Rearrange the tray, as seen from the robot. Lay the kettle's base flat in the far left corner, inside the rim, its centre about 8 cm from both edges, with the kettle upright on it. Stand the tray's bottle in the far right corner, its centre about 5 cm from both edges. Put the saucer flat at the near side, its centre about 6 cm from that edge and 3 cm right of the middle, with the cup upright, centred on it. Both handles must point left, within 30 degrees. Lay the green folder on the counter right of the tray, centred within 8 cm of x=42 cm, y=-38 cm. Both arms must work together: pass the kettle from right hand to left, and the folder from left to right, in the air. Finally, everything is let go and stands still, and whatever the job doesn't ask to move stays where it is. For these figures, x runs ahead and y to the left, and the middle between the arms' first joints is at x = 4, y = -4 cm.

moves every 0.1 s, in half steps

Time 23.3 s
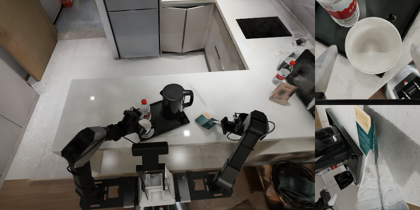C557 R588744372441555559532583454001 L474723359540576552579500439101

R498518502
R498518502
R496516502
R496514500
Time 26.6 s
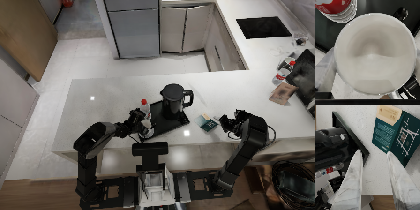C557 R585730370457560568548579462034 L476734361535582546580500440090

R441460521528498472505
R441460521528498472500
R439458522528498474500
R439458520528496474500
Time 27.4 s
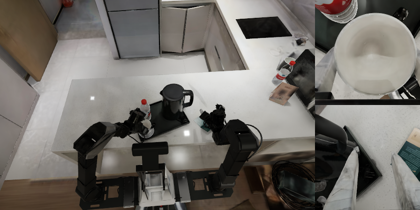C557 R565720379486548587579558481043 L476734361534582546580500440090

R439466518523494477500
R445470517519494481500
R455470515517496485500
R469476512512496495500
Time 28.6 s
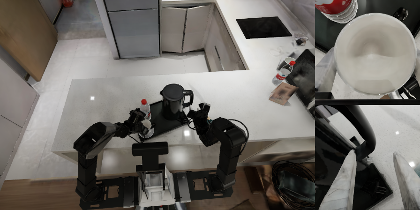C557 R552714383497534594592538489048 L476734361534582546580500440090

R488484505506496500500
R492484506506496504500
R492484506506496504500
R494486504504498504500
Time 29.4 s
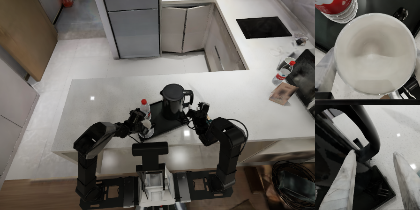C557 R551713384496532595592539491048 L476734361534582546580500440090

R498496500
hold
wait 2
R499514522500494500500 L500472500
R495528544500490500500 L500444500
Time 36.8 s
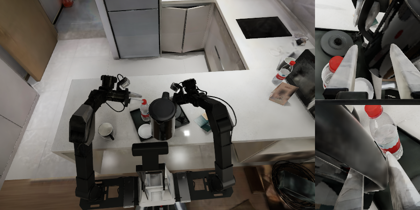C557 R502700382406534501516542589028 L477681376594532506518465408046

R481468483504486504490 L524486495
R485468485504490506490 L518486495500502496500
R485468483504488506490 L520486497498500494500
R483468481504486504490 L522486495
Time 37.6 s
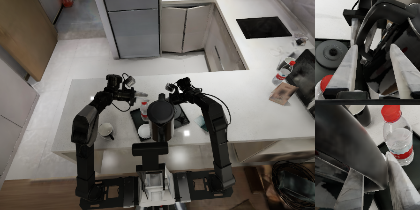C557 R497699378406534490505541591028 L484679376596528505515464408046

R489468483502490506490 L514486495500500496500
R493470486502494504490 L508488494
R497470490502496504490 L502494494
R500470492502496506490 L498492496
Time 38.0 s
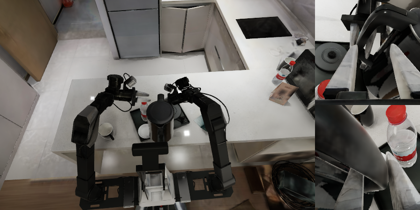C557 R496699377407534488503541591028 L486678376596526505515464408046

R500470492502498506490 L498492496
R500472492 L498492496
R500472492 L498492496
R500474494 L500494496
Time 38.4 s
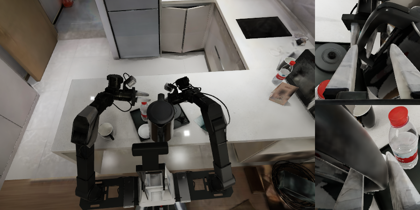C557 R496696377406532487502541591028 L486677376596526506515464408046

R500484496 L500496498
R500494498
hold
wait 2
L528506500498504502500
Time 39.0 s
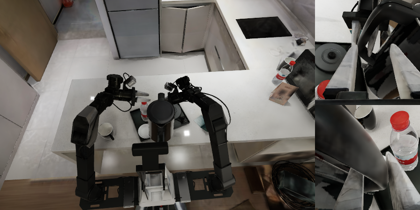C557 R496695377406532487501540591028 L486677376596526505515464408046

L552510501496506504500
L544512501498504504500
L538516502498502502500
L536514504
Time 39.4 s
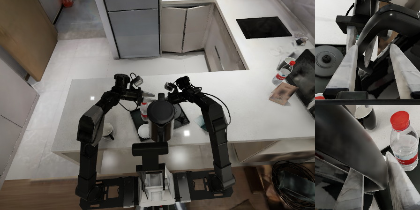C557 R496695377406532487501540591028 L494678376596528503514462408046

L528508504
L526510502
L524508503
L524510503
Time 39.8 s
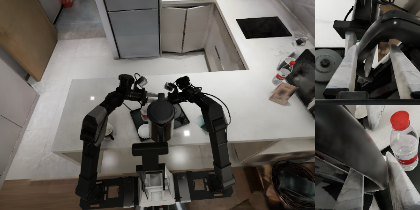C557 R496695376406532487501540591028 L499680376596528503513462408046

L518508501
L514506503
L514506503
L516506501
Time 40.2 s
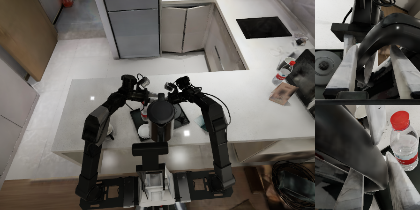C557 R496695376406531487501540591028 L502680376596528502513462408046

L516506501
L516508503
L512506503
L506504502500502500460
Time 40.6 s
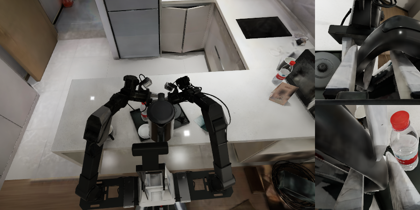C557 R495695376406531487501541591028 L504681376596528503514462408039

L502502502500502500460
L504500496498504500469
R502502504 L506500494498502500472
R502502504 L504498494498502500472
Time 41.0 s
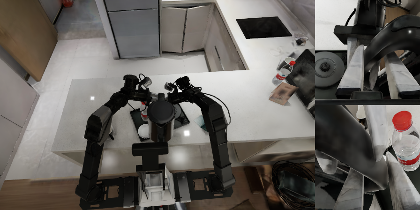C557 R495695376406531486501542591028 L504682377596528503514463408029

L504500494498502500472
L504500494
L504500494
L504500494
L504500494
L504500496
L502500496
L502500496
L502500496
R500502502502500498517 L502500496
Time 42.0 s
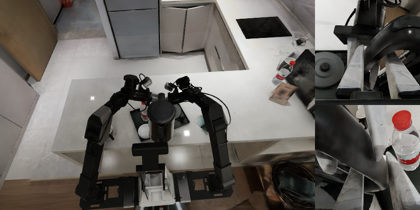C557 R496695376406531487501542591029 L504682377596528503514463408029

R500500502502500498517 L502500496
R500502502502500500514 L502500496
R500514500 L492482504
R500514500 L492480504504498496490
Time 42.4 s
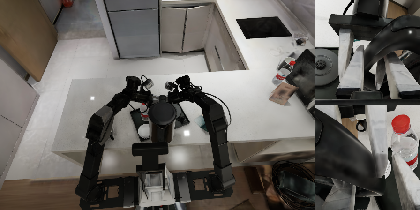C557 R496693376406531487501539592044 L505685376595530501513460409029

R500512500 L494480504504498496490
R500510500 L494480504
R526500504 L496484502
R552490507 L498488502
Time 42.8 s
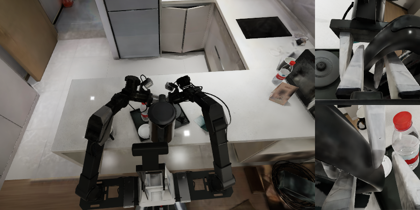C557 R498694376406531486500540592044 L505683376596529501513461409029

R565482512500506498500 L470488502504494498490
R565484512502508498500 L442486503504488498490
R532504502510514495513 L424482502504484498490
R502522498515522491513 L422478499504482498490
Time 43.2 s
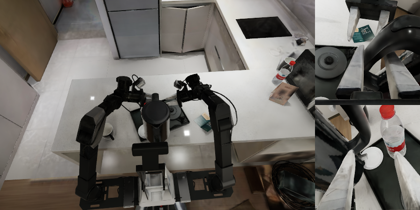C557 R507693379406535496509535593053 L494680376596527509519464409029

R483532483519522489516 L424484494502480498490
R479536481517520491510 L426490492502480500490
R479536481515518491514 L427494488502478500490
R479536483515518491510 L425498488502476500490
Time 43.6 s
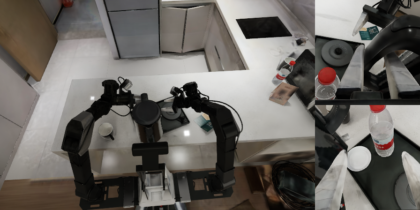C557 R504700378410541516526522594072 L480677374594526522531464412029

R477534485517518491514 L425498486502474502490
R477534487517520491509 L425500486500474502490
R477536487512518493512 L425498486500474500490
R475538484512516493509 L424500490500474500490
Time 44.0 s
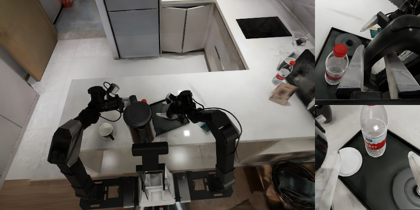C557 R499706377416543534541510591088 L466677371589526538545464419029

R475538488510518493511 L424502496502474502490
R475538488508516494507 L424502500502474502490
R474540494508514494507 L422500503500474500490
R474542496506514494500 L421500507500474500490
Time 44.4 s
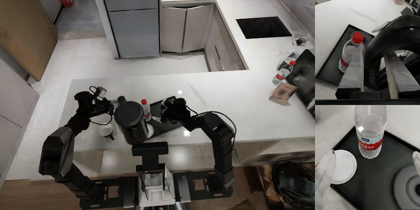C557 R495713376423544547553501585099 L451676370582526552558464427029

R472542500502514496500 L423502511502474502490
R470540502500512498500 L423502515502476502490
R472536504500510500500 L429504518500478500490
R476530503498508500500 L439504516500482500490
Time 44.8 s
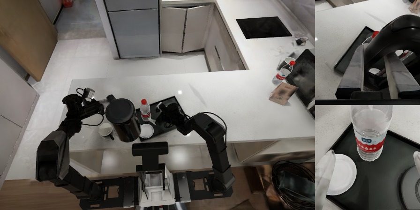C557 R490720377428544554560500580100 L437676372573526563568464436029

R482524503500506500500 L451504513500486500490
R488512503 L469504508500490502490
R494504502 L475504509500492502490
L475506509500492502490
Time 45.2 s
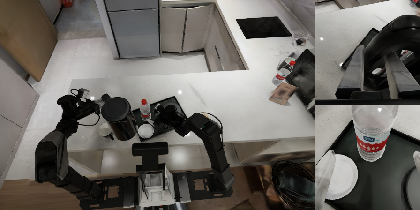C557 R488723377430545555562500579100 L431676373569526567572465440029

L473506508500492500490
L475506509500492500490
L479504509500494500490
L481504509500494502490
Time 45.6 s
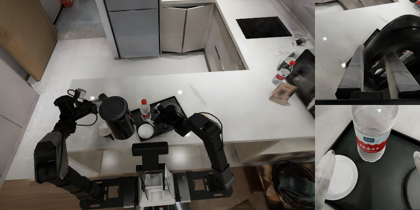C557 R488723378430544555562500579100 L427676373567526570574464443029

L481504509500494502490
L481504509500494502490
L485504509
L492504508
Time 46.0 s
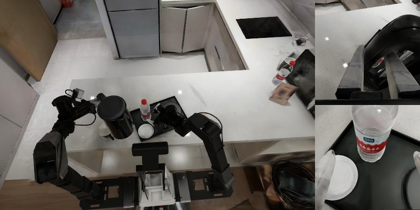C557 R488723378430544555562500579100 L425676374565526571575465444029

L496506506
L496506506
L496506506
L496506506
L496506506
L498504504
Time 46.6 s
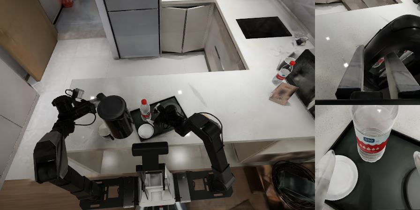C557 R488723377430544555562500579100 L425676374565527571576465445029

L498502504
hold
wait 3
R483502515
R464506530
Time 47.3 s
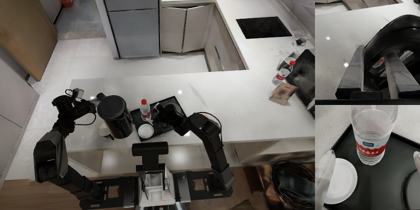C557 R486723380429544556562500579100 L425676374564527572576465445029

R456510531
R462512528
R477506517
R481504515498500500492
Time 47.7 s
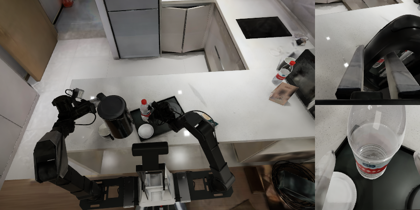C557 R479724384429544556562500579099 L425676375564527572576465445029

R481506515498500500492
R481506515500500500495
R490508507
R490506505498500498493
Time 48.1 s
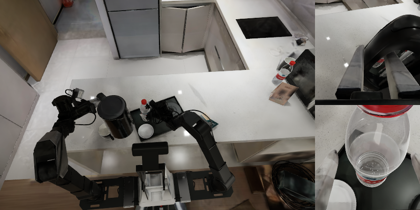C557 R476725387429543556562500578091 L425676375564527572576465445029

R490504505498500498493
R488504507
R490506507
R490506507
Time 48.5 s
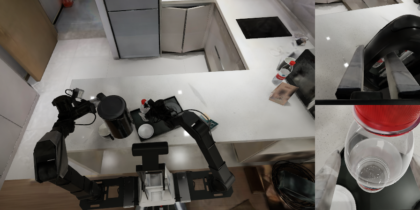C557 R474725389429544556562500578086 L425676375564527572576465445029

R492504506
R496504502498500500460
R500504500498500500460
R502504498500500498460
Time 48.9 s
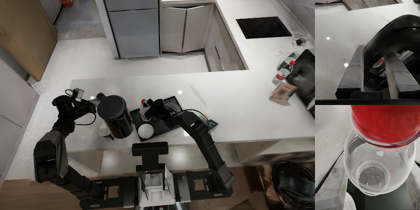C557 R473725389429544556562500578063 L425676375564527572576465445029

R502504498500498498460
R502504498498498498460
R502502500500500498460
R500504498
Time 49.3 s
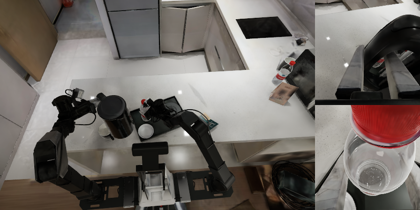C557 R473725389429544556562500578062 L425676375564527572576465445029

hold
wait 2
R500472500
R500442500
R502418502
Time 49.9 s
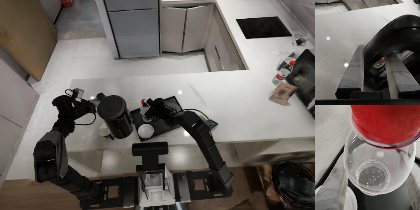C557 R474724388432550553562501579062 L425676375564527572576465445029

R497394510506500508490
R508392535511504513490
R523408555511508513490
R540442570510512509490
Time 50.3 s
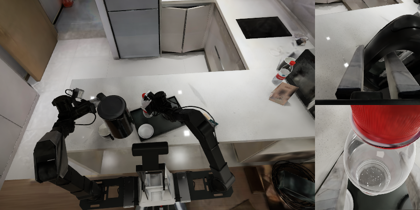C557 R478714393433549556564501577062 L425676375564527572576465445029

R546460573508512506490
R542466569508510508490
R540462568510510509490
R540460570510510509490
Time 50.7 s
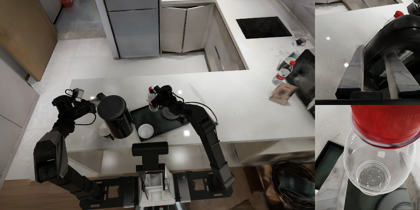C557 R487715405437550560570501572062 L425676375564527572576465445029

R542458571510510509490
R542458571510512507490
R542458571510512507490
R542456571512510507490
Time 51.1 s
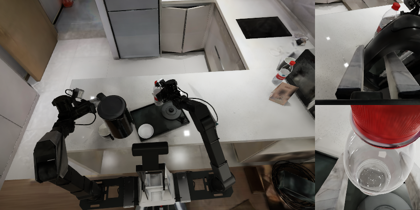C557 R496715417442550564575501566062 L425676375564527572576465445029

R544458571512510507490
R546458573510512507490
R544456571512510507490
R542454571512510509490
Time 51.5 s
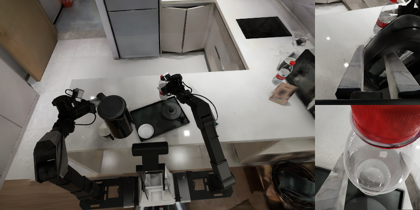C557 R505715429447550568579501561062 L425676375564527572576465445029

R544454571512510507490
R542458571512510507490
R542460569512510507490
R529482550512508507490
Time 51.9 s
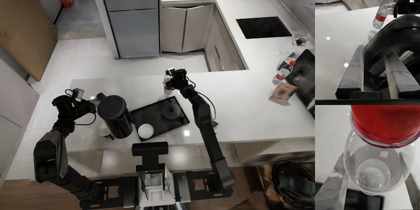C557 R513717441452550572583501555062 L425676375564527572576465445029

R516498533514504507490
R505510516512502505490
R497508510510500505490
R498498506510500505490
